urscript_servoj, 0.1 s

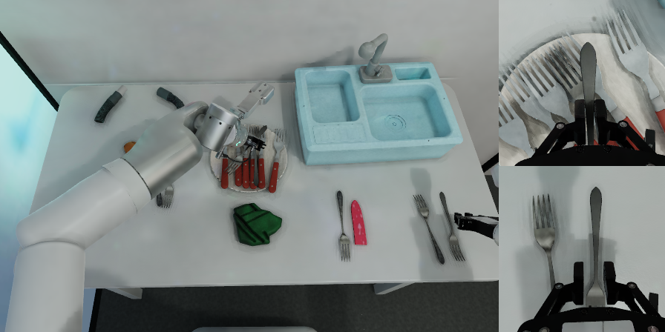R joints 72 94 -91 -102 95 38 -9, 416 -480 77, 53 1 -85, 2 -100 0, 17. L joints -83 13 96 -56 -98 47 13, 622 9 69, 44 -29 -85, -55 -83 0, 8. Camera 145 8 851, 45 1 -89, 2 -100 0
servoj([1.2642, 1.6446, -1.5891, -1.7858, 1.6615, 0.6618, -0.1497]) # right
rq_move(192) # right
servoj([-1.4431, 0.2210, 1.6683, -0.9806, -1.7181, 0.8231, 0.2230]) # left
rq_move(225) # left

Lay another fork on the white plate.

servoj([1.2624, 1.6432, -1.5908, -1.7838, 1.6608, 0.6597, -0.1505]) # right
rq_move(194) # right
servoj([-1.4421, 0.2220, 1.6708, -0.9826, -1.7231, 0.8212, 0.2240]) # left
rq_move(255) # left
